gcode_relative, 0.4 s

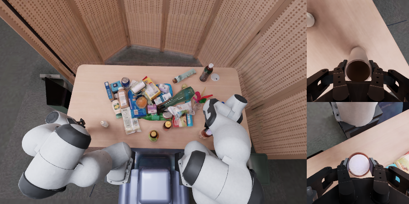R 193 -348 150, -34 19 -92, 46 89 1, 39. L 189 531 82, 0 0 -100, -83 56 0, 41. Camera 3 18 1154, 36 1 -93, 3 -100 0

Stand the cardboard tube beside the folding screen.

T1 G91 G1 X1.5 Y-1.0 Z17.9 A-0.3 B0.2 C0.0 S66.6
T2 G91 G1 X1.2 Y-0.1 Z19.7 A0.0 B-0.2 C-0.1 S69.2
